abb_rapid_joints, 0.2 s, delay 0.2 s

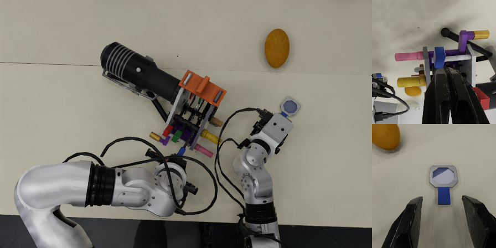R joints -25 -3 2 1 28 30 -53, 362 -210 41, 71 -52 -47, -59 -80 0, 38. L joints -105 53 -91 -37 34 -14 -72, 249 35 133, 50 -9 -86, 41 90 14, 0. Camera 144 13 840, 25 1 -97, 3 -100 0
T_ROB_R: MoveAbsJ [-25.3,-2.6,1.7,1.3,28.1,29.9,-53.1], vmax, fine, tool0;
T_ROB_R: g_MoveTo 38.3;
T_ROB_L: MoveAbsJ [-104.9,53.1,-90.7,-37.3,33.6,-14.2,-71.8], vmax, fine, tool0;
T_ROB_L: g_MoveTo 0.0;

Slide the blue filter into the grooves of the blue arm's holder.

T_ROB_R: MoveAbsJ [-25.6,-1.6,0.8,1.8,28.7,30.5,-54.6], vmax, fine, tool0;
T_ROB_R: g_MoveTo 39.0;
